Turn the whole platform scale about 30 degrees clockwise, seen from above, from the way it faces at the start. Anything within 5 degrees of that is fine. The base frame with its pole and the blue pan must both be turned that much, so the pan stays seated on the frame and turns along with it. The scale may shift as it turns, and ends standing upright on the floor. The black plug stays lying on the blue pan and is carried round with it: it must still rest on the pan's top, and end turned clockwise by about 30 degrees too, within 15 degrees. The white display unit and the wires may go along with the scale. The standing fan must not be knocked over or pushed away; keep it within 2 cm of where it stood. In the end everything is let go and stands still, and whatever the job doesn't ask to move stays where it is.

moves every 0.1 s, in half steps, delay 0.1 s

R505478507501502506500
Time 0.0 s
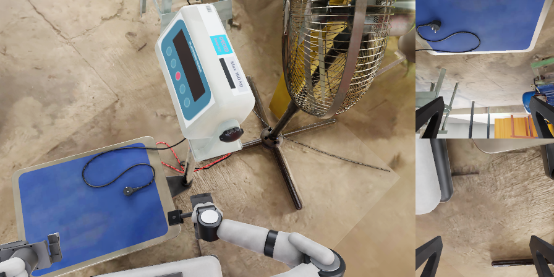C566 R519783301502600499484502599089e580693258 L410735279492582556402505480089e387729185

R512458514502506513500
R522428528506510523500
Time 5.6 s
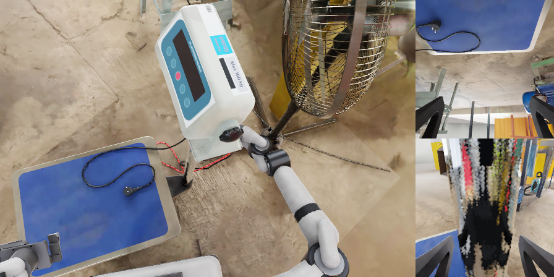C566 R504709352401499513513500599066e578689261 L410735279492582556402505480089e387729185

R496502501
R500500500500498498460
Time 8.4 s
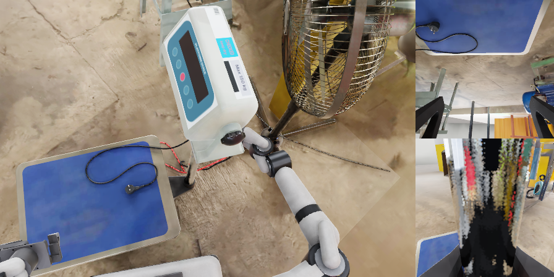C566 R507709350401497513513499599034e579688259 L410735279492582556402505480089e387729185

R559516500499518496490
R559516500497518493490
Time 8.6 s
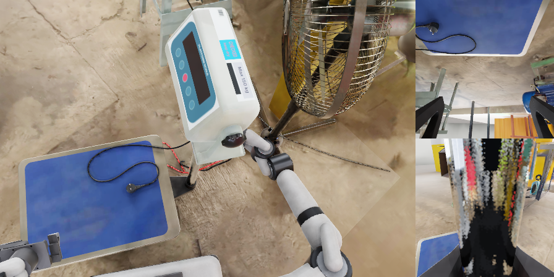C566 R508709349401497516516499599034e580687257 L410735279492582556402505480089e387729185

R555516497497518493490
R553514497497518493490
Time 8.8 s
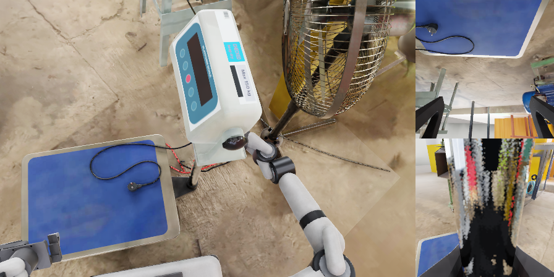C566 R510709348402497519519499598034e581686255 L410735279492582556402505480089e387729185

R554514495499516496490
R552514495499516496490
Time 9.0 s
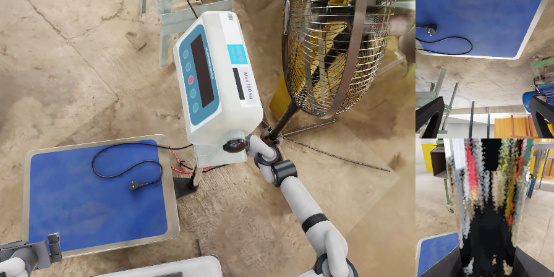C566 R511709347402497522522499598034e582685253 L410735279492582556402505480089e387729185

R550516494499516496490
R550516492497516495490
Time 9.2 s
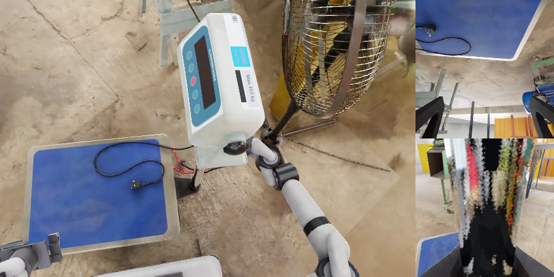C566 R513709347403497525525499597034e582684252 L410735279492582556402505480089e387729185

R548514492497516495490
R546514490497514495490
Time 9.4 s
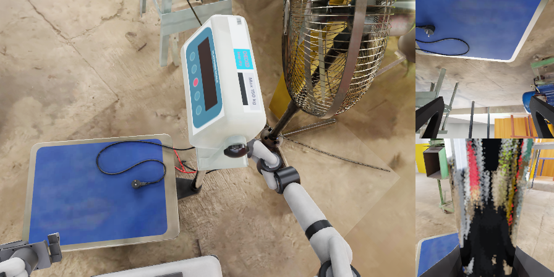C566 R514709346404497528528499596034e582683250 L410735279492582556402505480089e387729185

R546516490497514495490
R544516489497514495490
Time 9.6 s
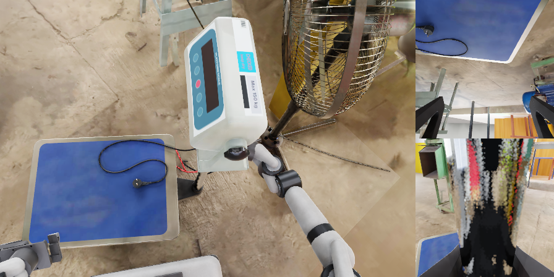C566 R515709345405497530531499595034e583681248 L410735279492582556402505480089e387729185

R544516489497514495490
R543516487497514495490
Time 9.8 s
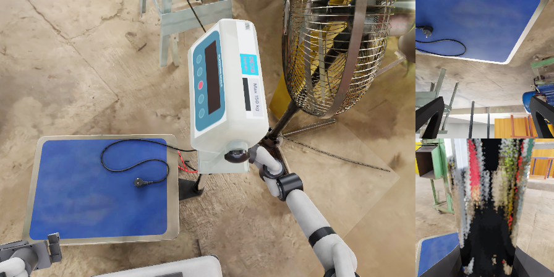C566 R516709344406498533533499594034e583680246 L410735279492582556402505480089e387729185

R541516487497514495490
R541514487497514495490
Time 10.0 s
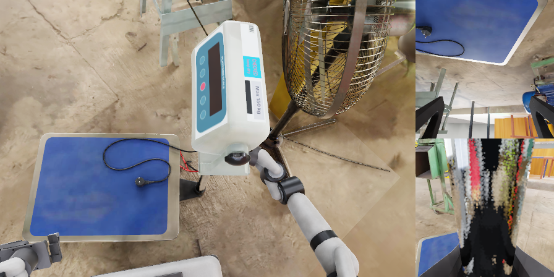C566 R518709343407498536536499593034e583679244 L410735279492582556402505480089e387729185

R539514486497512495490
R539514484499512496490
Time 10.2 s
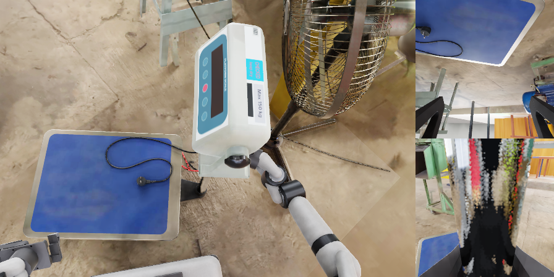C566 R519709342408498539539499592034e583678242 L410735279492582556402505480089e387729185

R537514484498512498490
R538514482496512497490
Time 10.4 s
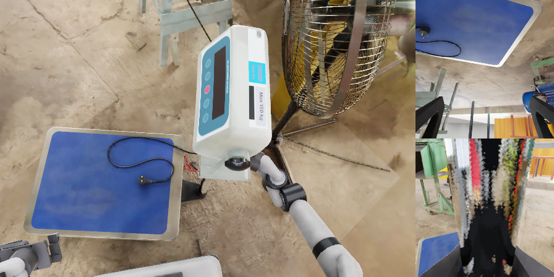C566 R520709341409497542542499591034e583677240 L410735279492582556402505480089e387729185

R536514482497512495490
R534514481497512495490
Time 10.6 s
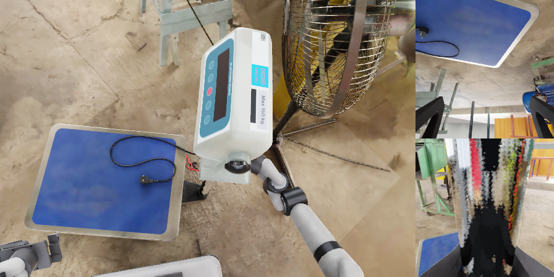C566 R521709339410498544544499590034e584676238 L410735279492582556402505480089e387729185

R532512481499512496490
R532514481498512498490
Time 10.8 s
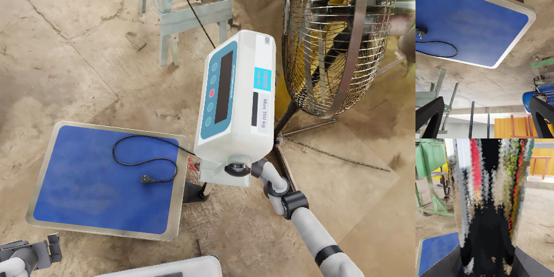C566 R522709338412498547547499588034e583675236 L410735279492582556402505480089e387729185

R530514481496510497490
R528514480496510497490
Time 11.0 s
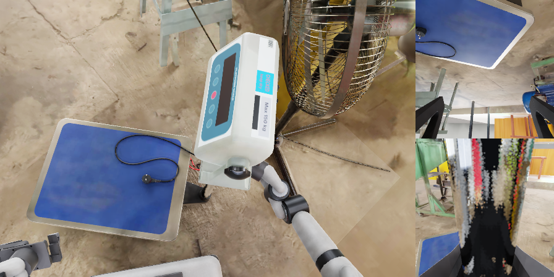C566 R523709337413497549549499587034e583674235 L410735279492582556402505480089e387729185

R528514480497510495490
R525514484496508497490
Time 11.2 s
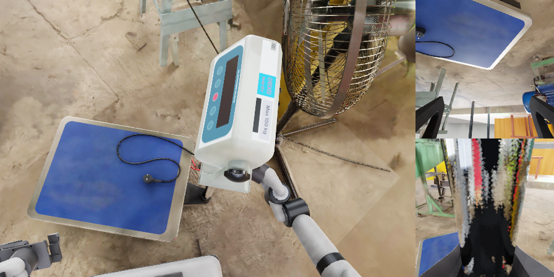C566 R524709336414498552552499586034e583673233 L410735279492582556402505480089e387729185

R525514486498508498490
R523512484498508498490
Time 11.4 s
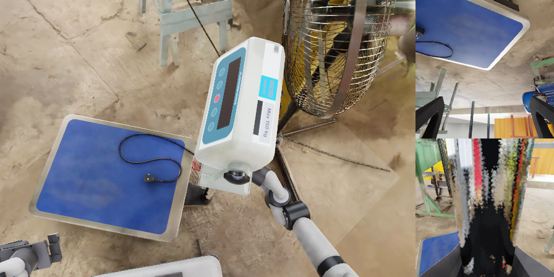C566 R525709335415498553553499585034e583673232 L410735279492582556402505480089e387729185

R523514484496508497490
R523514484496506497490
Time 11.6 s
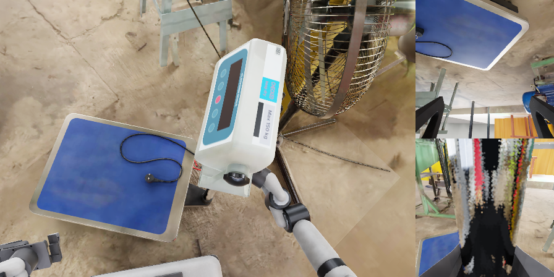C566 R525709334416498555555499584034e583672231 L410735279492582556402505480089e387729185

R521514483496506497490
R521514485496506497490
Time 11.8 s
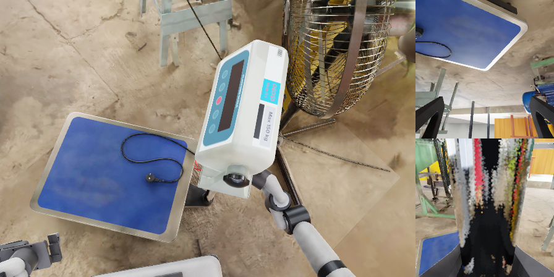C566 R526709333417498556556499583034e583672230 L410735279492582556402505480089e387729185

R520514487496504497490
R518512489
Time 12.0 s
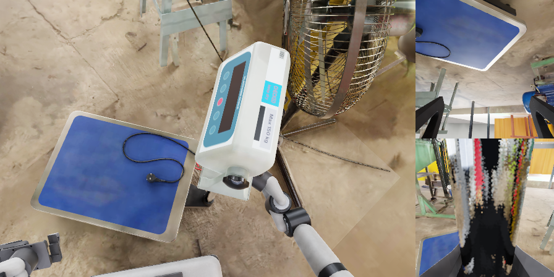C566 R526709333417498556556499583034e583671229 L410735279492582556402505480089e387729185

R516512491
R516512491
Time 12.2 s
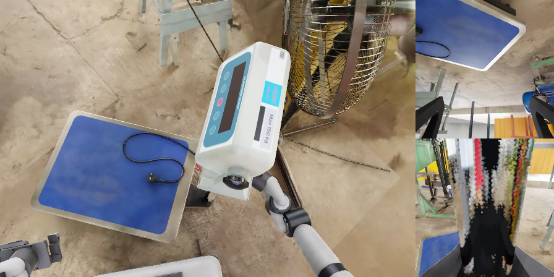C566 R526709333417498556556499583034e583671229 L410735279492582556402505480089e387729185

R516512491
R516512491
R516512491
R516512491
R516512491
R511510494
R507506497
R504504499498502498521
R500502500498502498521
R507504495498502498540
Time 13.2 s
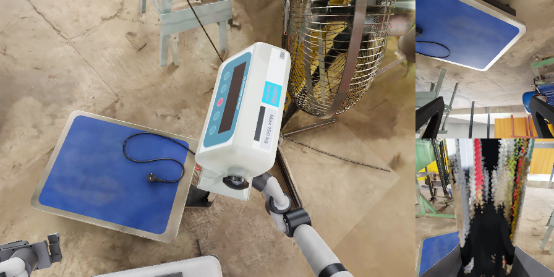C566 R527710333418499558558499582050e583671229 L410735279492582556402505480089e387729185

R510500488500500498540
R531500473500500500528
